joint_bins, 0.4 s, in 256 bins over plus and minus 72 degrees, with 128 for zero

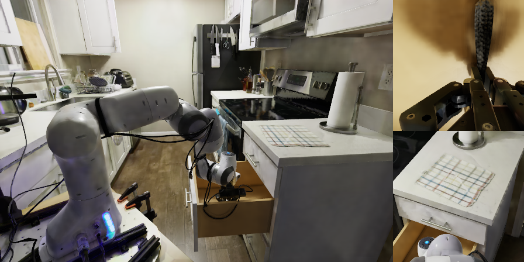R joints -19 80 9 -80 -26 160 -38, 612 -102 -427, 0 -2 -100, -71 70 -2, 9. Camera -139 -565 362, 69 63 -35, 67 -74 -2

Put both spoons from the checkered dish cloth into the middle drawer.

128 128 128 128 128 128 128 0
